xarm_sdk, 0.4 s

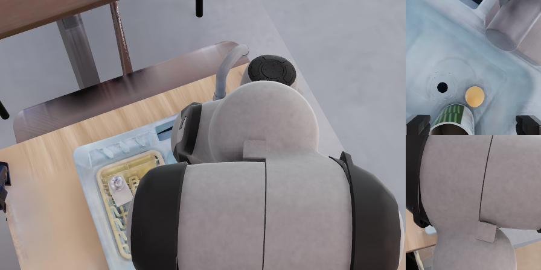R 394 -208 115, 1 0 -100, 56 -83 1, 78. Camera 18 50 1107, 40 -16 -90, -38 -93 0
arm.set_servo_cartesian([393.7, -207.9, 114.8, 179.3, -0.5, 33.9])
arm.set_gripper_position(845)

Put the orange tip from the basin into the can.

arm.set_servo_cartesian([396.6, -208.6, 112.9, 179.3, -0.5, 34.9])
arm.set_gripper_position(847)
